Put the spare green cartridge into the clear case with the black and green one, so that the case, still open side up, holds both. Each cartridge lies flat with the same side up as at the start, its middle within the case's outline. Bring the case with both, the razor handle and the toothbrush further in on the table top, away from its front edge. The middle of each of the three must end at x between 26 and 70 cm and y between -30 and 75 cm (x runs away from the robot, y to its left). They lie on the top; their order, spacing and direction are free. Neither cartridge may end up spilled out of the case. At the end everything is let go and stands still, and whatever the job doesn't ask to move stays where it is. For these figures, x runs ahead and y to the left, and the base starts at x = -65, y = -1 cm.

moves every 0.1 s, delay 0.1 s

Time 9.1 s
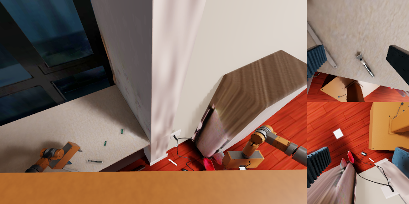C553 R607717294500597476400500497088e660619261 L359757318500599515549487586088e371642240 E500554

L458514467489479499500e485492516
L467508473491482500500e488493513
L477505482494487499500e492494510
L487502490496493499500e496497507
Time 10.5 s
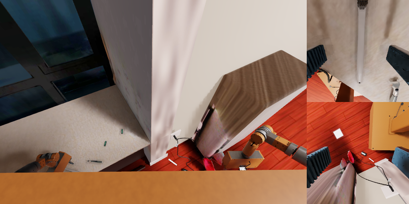C553 R607717294500597476400500497088e660619261 L352774304500600500524500597088e368639255 E500554

hold
hold
hold
hold
L501501500500500500460
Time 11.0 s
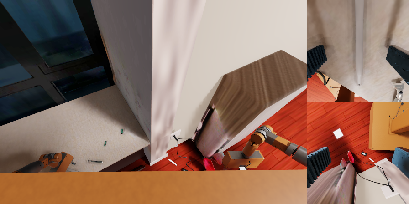C553 R607717294500597476400500497088e660619261 L352774304500600500525500597088e369639258 E500554

L501503501500499501460
L501503501500499501460
L502503500500500500469
L500503500500500500481
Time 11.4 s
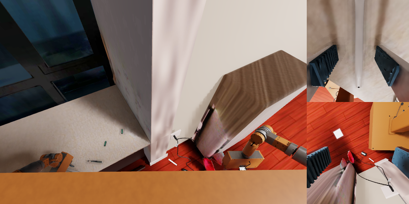C553 R607717294500597476400500497088e660619261 L351775304499600500524501597041e370639259 E500554

L500502500500500500493
L500502500
L500503500
L501503501
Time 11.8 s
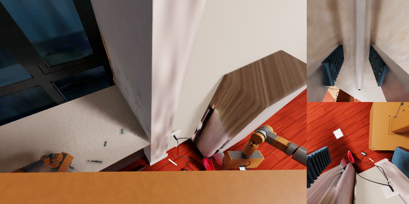C553 R607717294500597476400500497088e660619261 L351777304499600500524501597036e371639262 E500554

L500502500
L500502500
L501503500
L501503501
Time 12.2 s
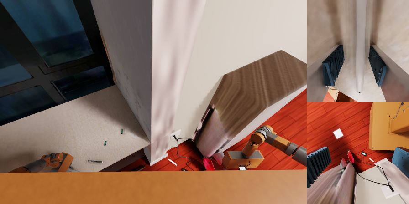C553 R607717294501597476400500497088e660619261 L351777304499600499525501597035e373639264 E500554

L500500500
L500500500500500500500
L504501499
L502499499
